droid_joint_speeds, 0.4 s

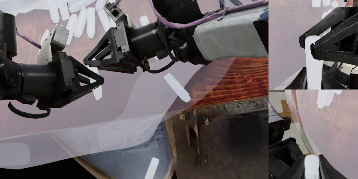R joints 24 114 52 16 -60 48, 309 64 70, -4 93 -37, 0 -37 -93, 17. L joints -6 96 44 -26 52 -15, 268 70 71, 5 -80 -59, 4 -59 80, 16. Camera 44 36 689, 31 -5 -95, -17 -98 0

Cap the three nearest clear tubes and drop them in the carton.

[0.01, 0.00, -0.01, 0.03, 0.01, 0.03, 1.00, 0.01, 0.00, 0.00, -0.01, 0.00, 0.01, 1.00]
